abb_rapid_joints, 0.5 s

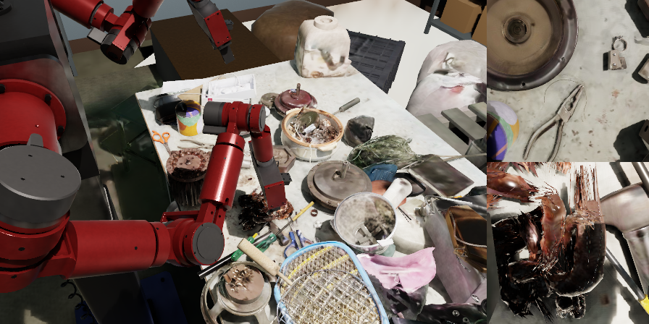R joints 146 -97 43 71 30 -106 -119, 460 -235 112, 18 2 -98, -19 -98 -6, 45. L joints -146 -120 133 -80 -7 125 -55, 484 136 338, 34 0 -94, 0 -100 0, 78. Camera 131 -800 849, 30 67 -68, 91 -41 0
T_ROB_R: MoveAbsJ [146.2,-97.3,42.6,70.8,30.2,-106.0,-119.0], vmax, fine, tool0;
T_ROB_R: g_MoveTo 44.8;
T_ROB_L: MoveAbsJ [-146.1,-120.3,133.3,-79.6,-7.4,124.7,-54.8], vmax, fine, tool0;
T_ROB_L: g_MoveTo 77.5;

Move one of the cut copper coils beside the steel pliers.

T_ROB_R: MoveAbsJ [139.2,-94.8,41.7,69.1,28.6,-95.0,-122.3], vmax, fine, tool0;
T_ROB_R: g_MoveTo 44.1;
